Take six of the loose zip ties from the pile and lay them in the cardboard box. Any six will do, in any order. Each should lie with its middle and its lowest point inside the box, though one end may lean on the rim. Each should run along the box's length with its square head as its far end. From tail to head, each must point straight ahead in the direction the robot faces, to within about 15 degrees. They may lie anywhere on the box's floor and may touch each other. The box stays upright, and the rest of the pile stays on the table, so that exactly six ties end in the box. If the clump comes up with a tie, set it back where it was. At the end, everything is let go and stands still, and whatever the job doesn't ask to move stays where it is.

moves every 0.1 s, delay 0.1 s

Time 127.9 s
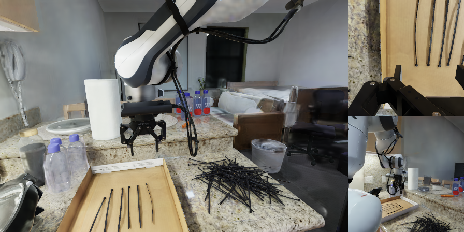C514 R475563379500600500404500473086e566455313

R497502504
R496502505
R496502505
R496502505
R496502504
R496502504
R497502503
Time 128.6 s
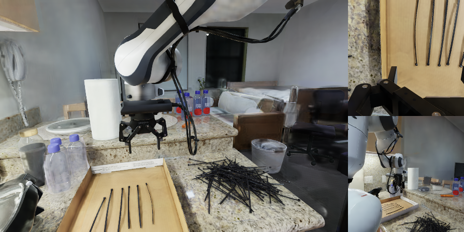C514 R475564379500600500404500473088e566455313

R498501502
hold
hold
hold
hold
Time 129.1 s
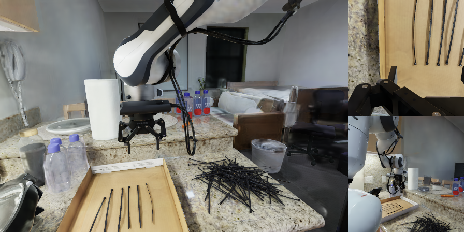C514 R474564380500600499404500473088e565456314

hold
hold
hold
hold
hold
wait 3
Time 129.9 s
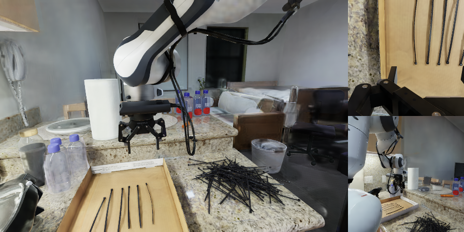C514 R474564380500600500404500473088e565456314

hold
hold
hold
hold
hold
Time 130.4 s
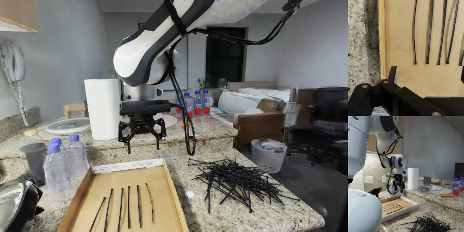C514 R474564380500600500404500473088e565456314

done
